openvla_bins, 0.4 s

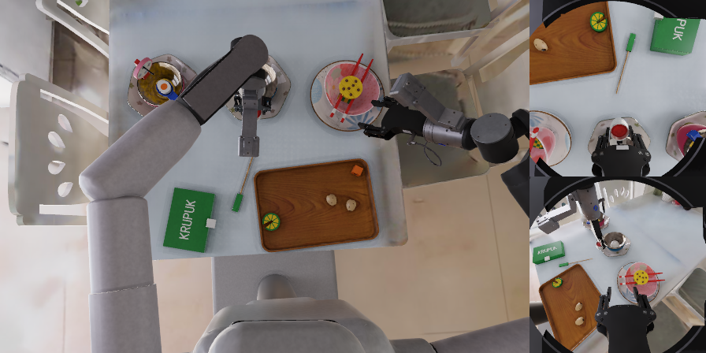R 235 -135 841, -60 -27 75, 53 -84 13, 52. L -29 -166 964, 0 15 99, -100 -3 1, 46. Camera 1012, 0 -15 -99

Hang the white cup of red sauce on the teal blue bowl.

128 128 128 128 128 128 190 128 128 135 128 128 128 0
